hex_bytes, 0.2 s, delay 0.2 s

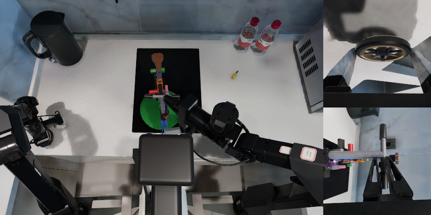R 16 587 227, -74 19 64, -3 -97 25, 8. L -512 906 176, -22 96 -16, 47 -4 -88, 79. Camera 929, -1 95 32, 100 1 0

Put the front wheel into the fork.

800800800800800800FFFA9877876E92499986D9FD
